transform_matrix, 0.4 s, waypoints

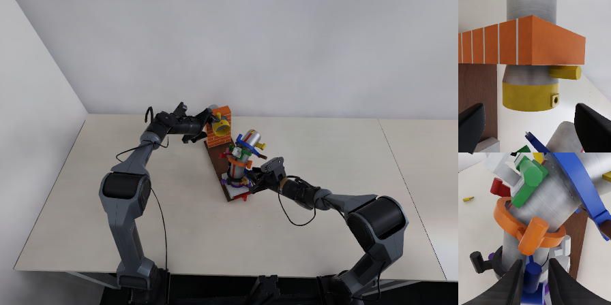R 350 -28 130, 60 68 -41, 66 -71 -22, 21. L 502 130 198, 50 -60 -63, 24 -60 76, 75. Camera -117 41 929, 57 2 -82, 3 -100 0
right matrix: 0.444 0.664 0.601 0.350 0.143 -0.715 0.685 -0.028 0.884 -0.218 -0.413 0.130; gripper: 0.021
left matrix: 0.833 0.243 0.498 0.502 0.533 -0.597 -0.600 0.130 0.152 0.765 -0.626 0.198; gripper: 0.075

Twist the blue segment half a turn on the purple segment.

right matrix: 0.454 0.659 0.600 0.373 0.156 -0.721 0.675 -0.041 0.877 -0.213 -0.431 0.127; gripper: 0.019
left matrix: 0.833 0.241 0.499 0.502 0.532 -0.598 -0.600 0.130 0.154 0.765 -0.626 0.198
